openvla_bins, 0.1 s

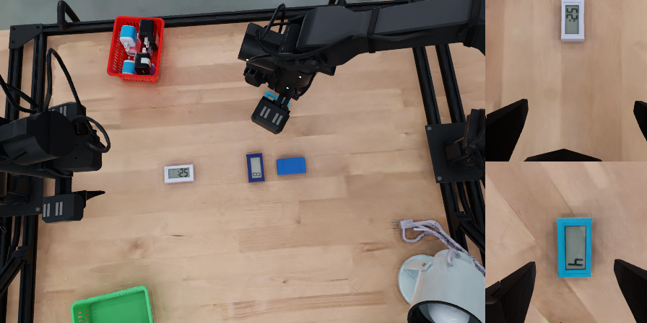R 77 -134 708, -12 14 98, 47 -86 18, 59. L -256 14 601, 36 17 92, 7 97 -21, 78. Camera 722, 0 -21 -98

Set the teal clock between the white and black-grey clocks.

128 128 128 128 128 128 188 128 128 128 128 128 128 252
